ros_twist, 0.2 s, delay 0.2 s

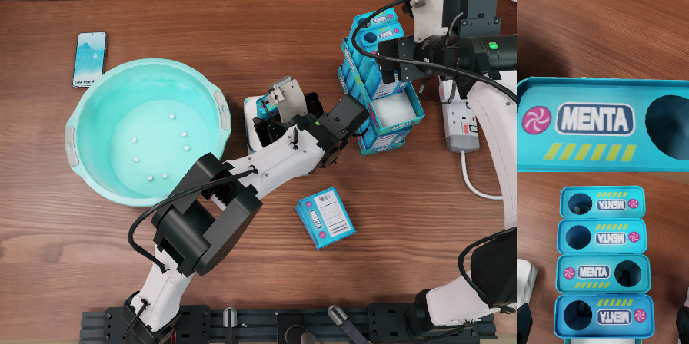R 449 -203 240, 57 16 -80, 27 -96 -1, 88. L 412 14 90, 70 40 -59, 51 -86 1, 88. Camera 25 43 903, 30 1 -95, -1 -100 -2

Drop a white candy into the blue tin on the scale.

right_twist: {linear: {x: 0.000, y: 0.000, z: 0.000}, angular: {x: 0.00, y: 0.00, z: 0.00}}
right_gripper: {position: 0.088}
left_twist: {linear: {x: -0.020, y: 0.072, z: 0.077}, angular: {x: -0.16, y: 0.25, z: -0.04}}
left_gripper: {position: 0.048}
